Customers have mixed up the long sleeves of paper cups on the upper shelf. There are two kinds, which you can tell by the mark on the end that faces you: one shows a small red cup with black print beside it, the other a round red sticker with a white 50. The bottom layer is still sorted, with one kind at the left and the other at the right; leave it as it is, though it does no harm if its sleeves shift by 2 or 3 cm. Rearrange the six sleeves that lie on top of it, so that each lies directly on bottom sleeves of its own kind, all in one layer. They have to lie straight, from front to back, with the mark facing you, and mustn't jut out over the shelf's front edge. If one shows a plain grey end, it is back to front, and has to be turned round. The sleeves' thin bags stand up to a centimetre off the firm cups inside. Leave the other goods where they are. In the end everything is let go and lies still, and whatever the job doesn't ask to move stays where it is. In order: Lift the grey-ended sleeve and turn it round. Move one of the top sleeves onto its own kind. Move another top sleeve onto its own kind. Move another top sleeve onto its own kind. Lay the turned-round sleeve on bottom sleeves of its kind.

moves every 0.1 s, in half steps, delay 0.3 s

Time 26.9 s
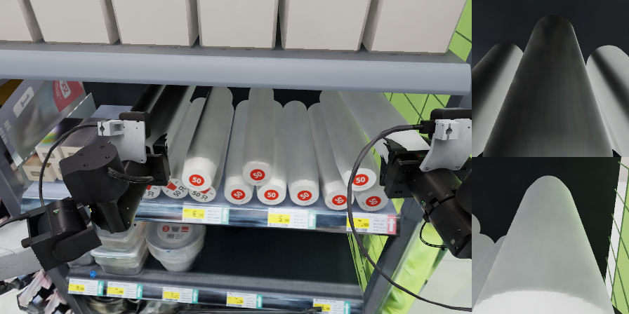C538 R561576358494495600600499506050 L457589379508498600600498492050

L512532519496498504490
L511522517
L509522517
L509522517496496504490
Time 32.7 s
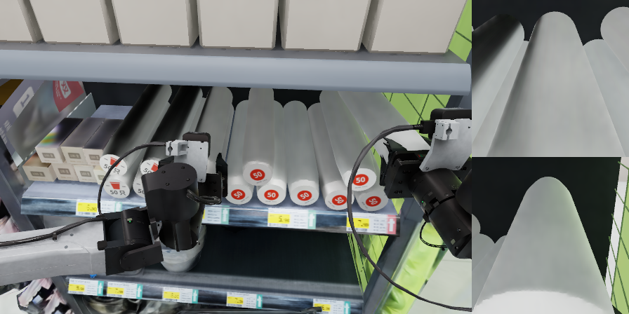C538 R561576358494495600600499506050 L480598376506502600600500494071

L504502500500502502480
L504502498500502502480
L504476498
L504450500502502500490
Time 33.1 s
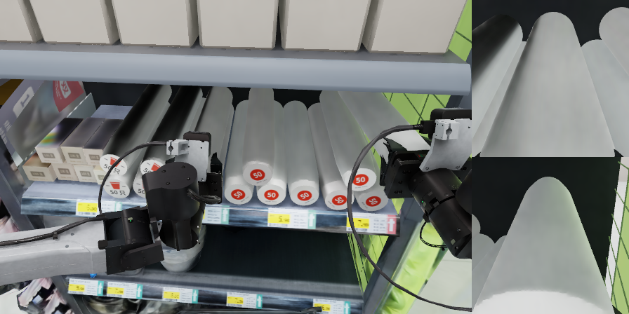C538 R561576358494495600600499506050 L480598376507502600600500493051

L501416490506502499490
L496388480508502497490
L489388467508500497490
L488404459508498495490
L491444465
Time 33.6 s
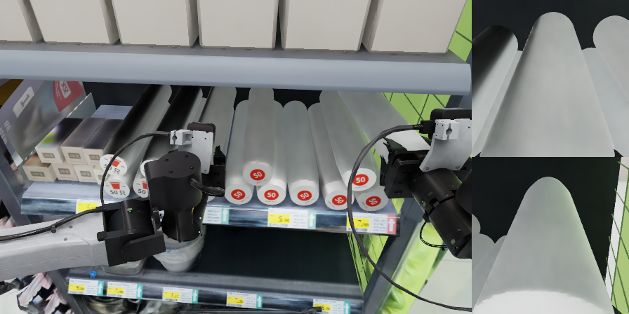C538 R561576358494495600600499506050 L481589376508502600600502492051

L490472477
L487484487
L489486489
L491486489
